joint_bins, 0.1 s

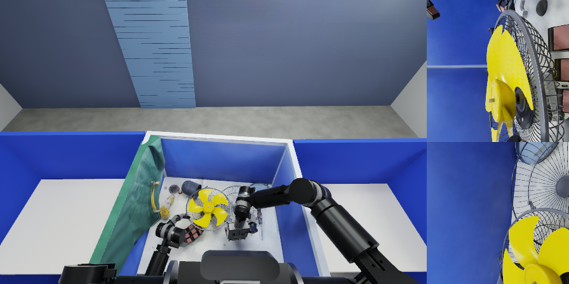R joints -10 111 127 59 -68 44 -112, 441 -107 228, 42 -71 -56, 25 69 -68, 117, tips -36 85 167, 68 210 226, 63 236 201, 62 257 170. L joints 77 116 -76 -81 11 88 -142, 449 192 114, 93 3 -38, 22 76 61, 59, tips -26 -97 157, -15 -162 173, -21 -184 148, -29 -195 116. Camera -48 48 1421, 66 1 -75, 1 -100 -1

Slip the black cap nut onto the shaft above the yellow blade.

119 130 121 117 133 125 121 255 128 128 128 128 128 128 128 128 128 128 128 128 128 128 128 128 128 128 128 121 128 128 128 128 128 128 128 128 128 128 128 128
